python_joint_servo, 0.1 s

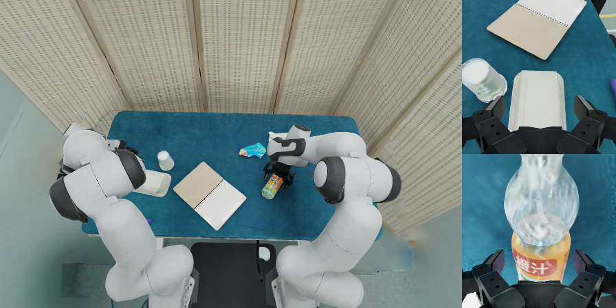R joints -25 28 26 -128 3 132 -14, 442 -191 33, -37 24 -90, -55 -84 0, 85. L joints 20 22 16 -117 -33 105 108, 443 439 138, -10 -61 -78, -99 15 1, 85. Camera -86 15 1228, 50 1 -87, 3 -100 1
right.servo_j([-0.436, 0.487, 0.447, -2.239, 0.059, 2.295, -0.247])
right.gripper.move(0.085)
left.servo_j([0.350, 0.379, 0.273, -2.037, -0.570, 1.829, 1.883])
left.gripper.move(0.085)

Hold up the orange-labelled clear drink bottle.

right.servo_j([-0.436, 0.475, 0.447, -2.246, 0.057, 2.294, -0.246])
